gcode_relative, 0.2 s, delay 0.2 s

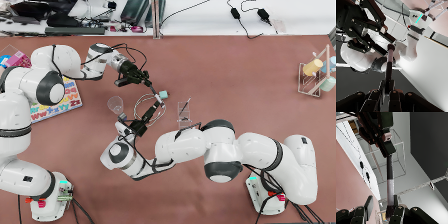R 332 8 247, 78 -62 12, -27 -16 95, 39. L 423 45 289, -69 -71 14, 59 -66 -47, 11. Camera -167 -20 1220, 43 -2 -90, -3 -100 1

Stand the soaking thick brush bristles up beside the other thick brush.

T1 G91 G1 X0.0 Y-0.1 Z0.1 A0.0 B0.1 C-0.3 S40.2
T2 G91 G1 X0.0 Y0.0 Z0.0 A0.0 B0.0 C0.0 S0.0
